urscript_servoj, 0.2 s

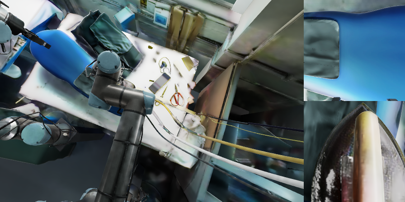R joints 116 -75 83 -102 -77 108, 470 135 268, -3 23 -97, 99 14 0, 31. L joints 115 -96 96 -93 -111 21, 401 532 343, 18 -30 -94, -3 95 -31, 50. Camera 385 -192 984, 18 15 -97, 62 -79 0
servoj([2.0191, -1.3176, 1.4563, -1.7787, -1.3469, 1.8881]) # right
rq_move(166) # right
servoj([2.0064, -1.6675, 1.6709, -1.6149, -1.9287, 0.3690]) # left
rq_move(110) # left

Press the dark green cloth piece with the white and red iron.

servoj([1.8161, -1.4540, 1.5917, -1.7054, -1.3363, 1.5844]) # right
rq_move(254) # right
rq_move(109) # left
